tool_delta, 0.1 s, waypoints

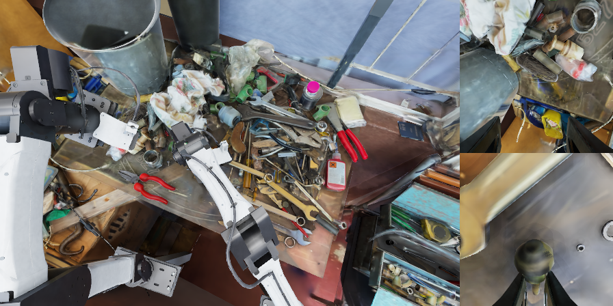R -91 728 226, 2 100 8, 48 6 -88, 17. L -291 457 268, -4 88 48, -39 43 -82, 52. Camera 753, -1 93 37, 100 1 0

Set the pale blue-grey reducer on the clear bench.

R513523439500500501483 L500500500500501500501
